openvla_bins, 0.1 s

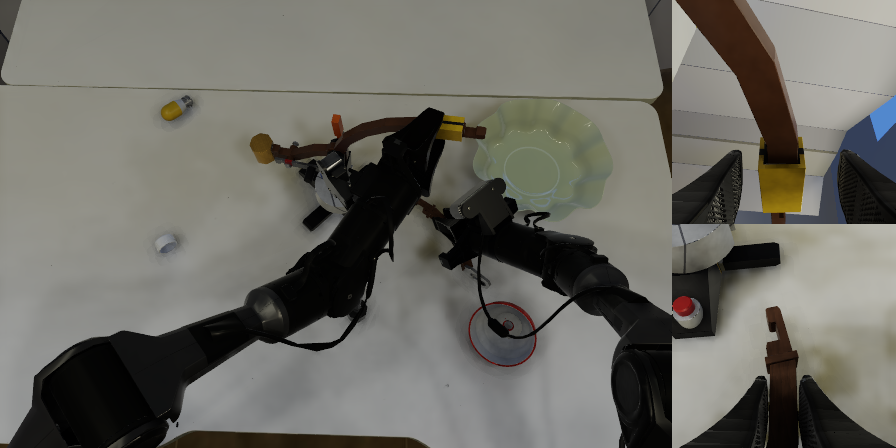R 166 -7 878, -54 -25 80, 75 -58 32, 13. L 112 -108 677, 56 -80 23, -19 -39 -90, 47. Camera 863, 0 -38 -93

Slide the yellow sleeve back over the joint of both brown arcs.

128 128 128 128 128 128 0 129 128 128 128 128 128 111
